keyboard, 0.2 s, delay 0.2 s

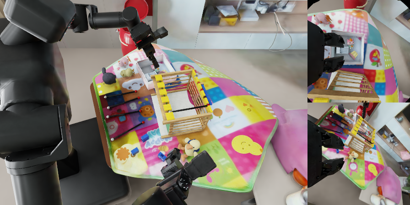R 109 686 211, 29 76 58, 60 33 -73, 35. L 5 788 813, 27 95 14, 44 1 -90, 36. Camera 915, 0 83 56, 100 0 0

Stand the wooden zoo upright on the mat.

R> d17 r10 w39 i2 e2 j2 x1 L> d26 r37 s7 k3 e4 l2 x2
